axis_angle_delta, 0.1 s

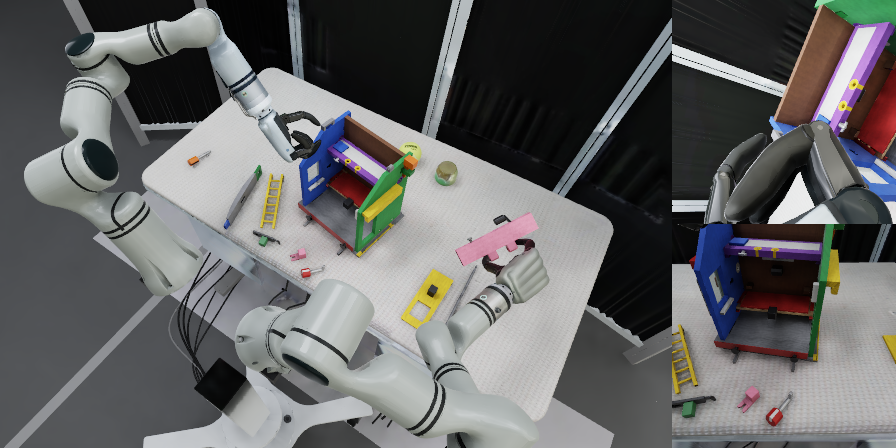R 454 -369 161, 61 69 -38, 79 -52 31, 63, tips -20 86 122, -33 139 136, -29 87 77, -41 86 60, -60 81 54. L 413 85 291, 91 -24 -35, -41 -31 -86, 31, tips 17 93 114, 42 118 138, 36 84 80, 48 85 63, 64 81 53. Camera -136 -338 976, 46 31 -83, 57 -82 0

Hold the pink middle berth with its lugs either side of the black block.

right position: -1.2 1.4 1.4; rotation: -0.17 -0.78 0.61 3.9; gripper: 1.7; thumb: 0.0 0.0 0.0; index: 0.0 0.0 0.0; middle: 0.0 0.0 0.0
left position: -1.1 -1.7 0.8; rotation: -0.61 0.75 0.26 3.9; gripper: 2.9; index: 0.0 0.0 0.0; little: 0.0 0.0 0.0
